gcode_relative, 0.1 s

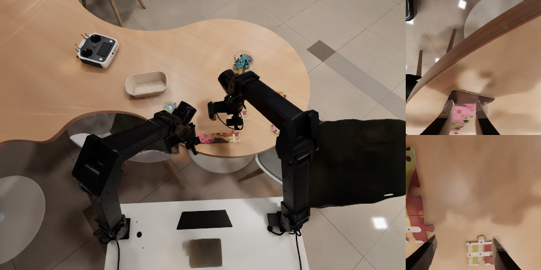R 407 -132 43, 2 1 -100, 100 -1 2, 58. L 327 22 15, 11 -33 -94, 95 33 -1, 23. Camera 11 -4 805, 39 -1 -92, -4 -100 -1

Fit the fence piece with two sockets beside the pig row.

T1 G91 G1 X7.4 Y-3.8 Z-0.8 A-0.1 B0.4 C0.7 S59.0
T2 G91 G1 X0.0 Y0.0 Z0.0 A0.0 B0.0 C0.0 S22.3
